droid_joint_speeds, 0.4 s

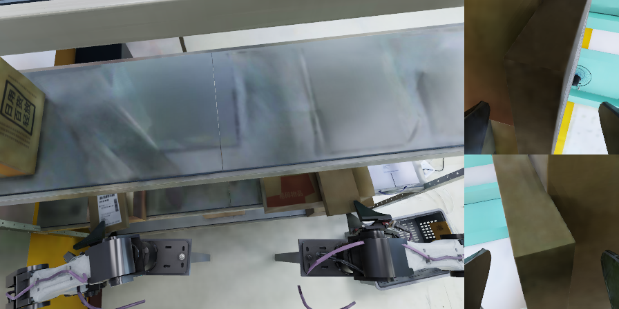R joints -89 206 97 11 -74 -8, 168 -405 -365, 96 6 -26, -26 0 -96, 87. L joints 105 206 103 20 73 -7, 95 502 -371, 92 28 -29, 27 10 96, 87. Camera -2 8 696, 34 3 -94, 0 -100 -3

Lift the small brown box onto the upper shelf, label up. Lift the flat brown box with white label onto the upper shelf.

[0.14, 0.02, 0.04, 0.01, -0.03, 0.04, 0.00, -0.11, 0.02, 0.03, 0.03, 0.02, -0.04, 0.00]
